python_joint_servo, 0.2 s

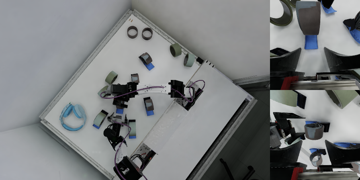R joints 35 125 109 -49 -21 15, 348 42 116, 9 51 -85, 47 -78 -42, 91. L joints -10 99 25 38 45 26, 313 143 31, 45 -79 -41, -86 -50 2, 90. Camera 292 -6 1184, 4 -6 -100, -78 -62 1
right.servo_j([0.618, 2.177, 1.896, -0.861, -0.366, 0.258])
right.gripper.move(0.091)
left.servo_j([-0.173, 1.722, 0.437, 0.663, 0.778, 0.453])
left.gripper.move(0.090)

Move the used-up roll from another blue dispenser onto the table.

right.servo_j([0.619, 2.194, 1.891, -0.842, -0.364, 0.267])
right.gripper.move(0.092)
left.servo_j([-0.195, 1.779, 0.450, 0.741, 0.744, 0.425])
left.gripper.move(0.091)
